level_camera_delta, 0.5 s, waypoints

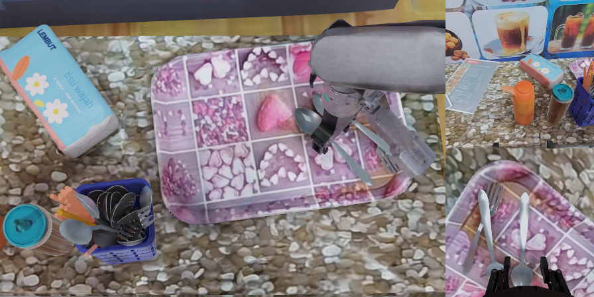R 177 902 267, 9 99 -10, -70 -1 -71, 43. L -392 701 -61, 0 58 82, 100 2 -1, 69. Camera 959, 0 97 26, 100 0 0

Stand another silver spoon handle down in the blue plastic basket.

R501538502500502498474
